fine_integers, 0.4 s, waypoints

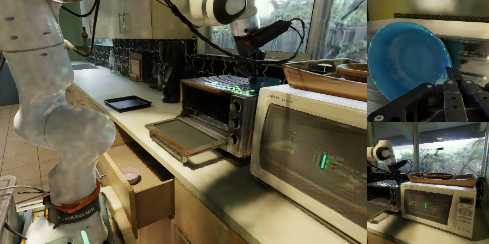R 606 34 547, 36 5 -93, -92 -12 -36, 3. Camera 20 -596 685, 42 84 -34, 90 -44 0
60606,3364,54683,-21372,18694,-3506,342

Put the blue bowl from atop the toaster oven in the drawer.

58816,3773,58397,-21306,18820,-3533,0
